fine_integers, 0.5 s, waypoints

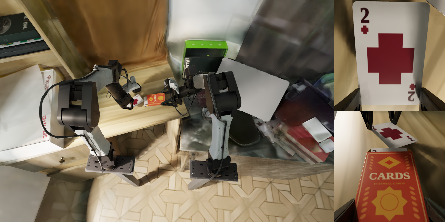R 331 18 48, -16 90 -41, 99 16 -4, 62. L 290 193 42, 0 -22 -97, -73 -67 15, 55. Camera -153 -23 848, 46 2 -89, 6 -100 1
33121,1842,4751,-13787,-15795,-8541,6230,29018,19294,4171,26905,-11640,1352,5469

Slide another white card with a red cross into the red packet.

33099,1835,4743,-13783,-15800,-8549,4006,28927,19440,5457,24842,-15255,3208,5032
